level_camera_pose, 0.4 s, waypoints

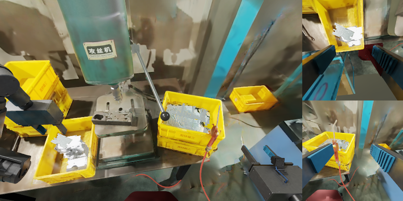R 387 519 213, -1 33 94, 100 1 1, 74. L -394 516 291, 0 100 1, 100 0 2, 74. Base. Camera 882, 0 75 66, 100 0 0
R597630303499533594600501501074 L402629323500600501600500502074 B500500500

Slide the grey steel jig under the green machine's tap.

R597630303499534594600501501074 B515487487
